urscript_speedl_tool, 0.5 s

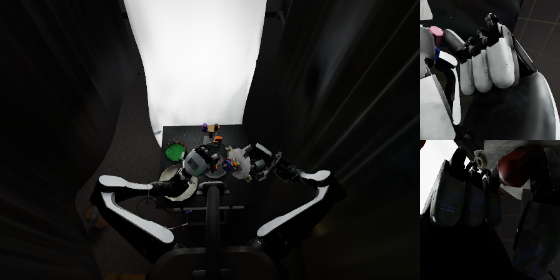R 155 941 488, -78 -45 -43, 46 4 -89, 26, tips 39 97 69, 43 48 76, 23 76 1, 39 72 -12, 53 71 -25. L 44 891 487, 94 30 12, 28 -94 19, 10, tips 34 -90 73, 36 -57 80, 15 -76 10, 30 -76 -4, 44 -76 -15. Camera 1157, 1 84 54, 100 -1 0

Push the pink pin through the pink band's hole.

speedl(in_tool([0.000, 0.001, 0.001, 0.00, 0.00, 0.00]), a=5) # right
rq_move(255) # right
set_thumb([0.000, 0.000, 0.000]) # right
set_index([0.000, 0.000, 0.000]) # right
set_middle([0.000, 0.000, 0.000]) # right
set_ring([0.000, 0.000, 0.000]) # right
set_little([0.000, 0.000, 0.000]) # right
speedl(in_tool([-0.006, 0.000, 0.002, 0.00, 0.00, 0.00]), a=5) # left
rq_move(255) # left
set_thumb([0.000, 0.000, 0.000]) # left
set_index([0.000, 0.000, 0.000]) # left
set_middle([0.000, 0.000, 0.000]) # left
set_ring([0.000, 0.000, 0.000]) # left
set_little([0.000, 0.000, 0.000]) # left
